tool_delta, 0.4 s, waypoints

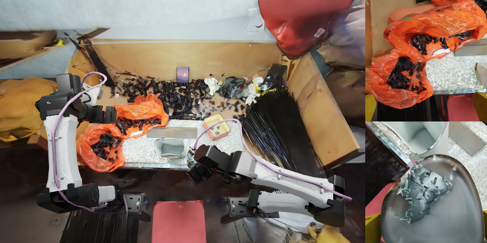R 60 734 258, -37 83 41, 71 -3 70, 92. L -327 621 406, 3 89 45, 100 -1 -5, 94. Camera 936, -1 85 52, 100 1 0

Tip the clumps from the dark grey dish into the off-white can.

R550454505490514521487 L500500500
